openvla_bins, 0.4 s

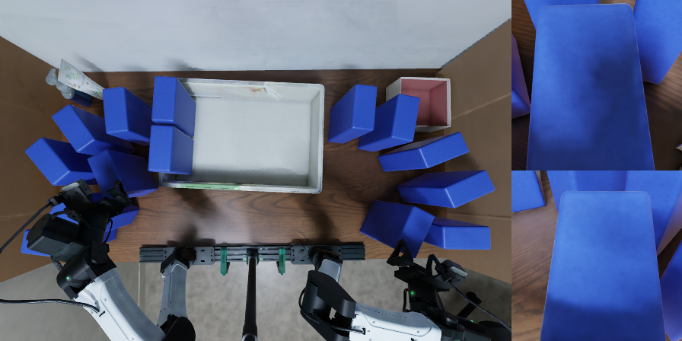R 464 232 596, 35 -71 61, 90 44 0, 93. L -442 58 601, -30 -65 70, 92 -40 3, 93. Camera 867, 0 -6 -100

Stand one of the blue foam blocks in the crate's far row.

130 130 129 129 129 129 255 128 128 128 128 128 128 255
